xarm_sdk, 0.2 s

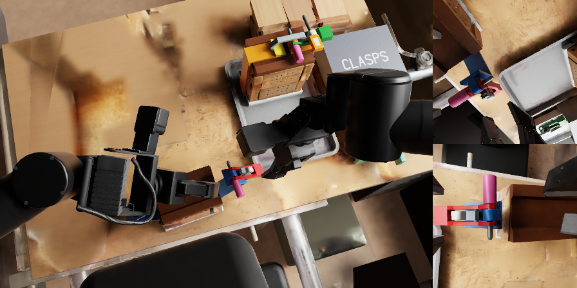R 308 -193 132, -3 39 -92, 100 7 0, 42. L 290 -55 156, -2 -62 -79, -48 -68 55, 72. Camera 118 -40 932, 30 -8 -95, -27 -96 0
right.set_servo_cartesian([308.1, -193.2, 132.4, 179.9, -22.9, 94.3])
right.set_gripper_position(338)
left.set_servo_cartesian([290.0, -54.8, 155.6, 144.9, -16.3, -24.1])
left.set_gripper_position(570)

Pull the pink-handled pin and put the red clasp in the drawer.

right.set_servo_cartesian([307.9, -193.1, 132.3, 179.9, -22.9, 94.3])
right.set_gripper_position(337)
left.set_servo_cartesian([278.5, -69.9, 155.2, 139.9, -10.0, -12.4])
left.set_gripper_position(388)
